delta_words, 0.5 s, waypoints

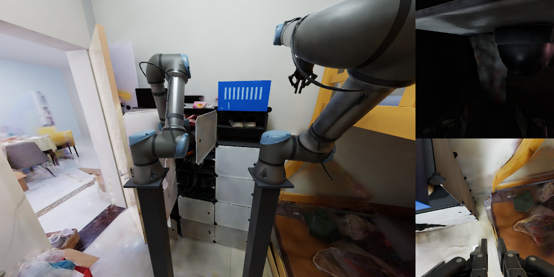R 523 -40 787, 13 94 31, 93 0 -37, 16. L -3 284 1134, 61 -4 79, -79 0 61, 64. Camera 387, 0 30 95, 100 0 0

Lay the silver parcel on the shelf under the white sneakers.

R tipaway 0 close 1 L right 63 down 3 away 103 open 1
